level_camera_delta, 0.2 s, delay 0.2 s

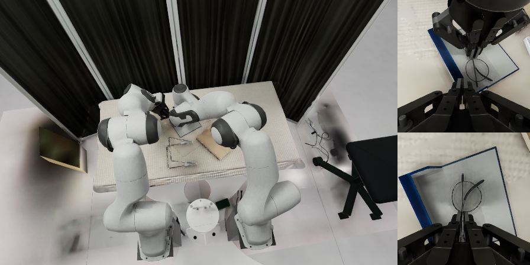R -118 1215 755, -2 100 5, 22 5 -97, 3. L -198 1193 773, 59 81 1, 5 -3 -100, 2. Camera 1255, -2 88 48, 100 2 0

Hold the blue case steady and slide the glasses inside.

R503498506513472505497 L501502500500500500499
